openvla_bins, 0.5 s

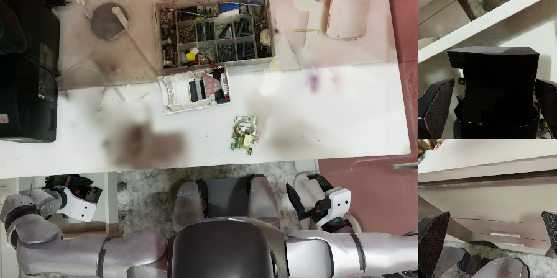R 229 105 696, -37 -74 56, 92 -22 31, 81. L -342 158 806, 19 6 98, -38 92 2, 68. Camera 703, -5 -11 -99

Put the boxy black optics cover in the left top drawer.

128 128 128 128 128 128 255 128 119 155 148 132 153 104
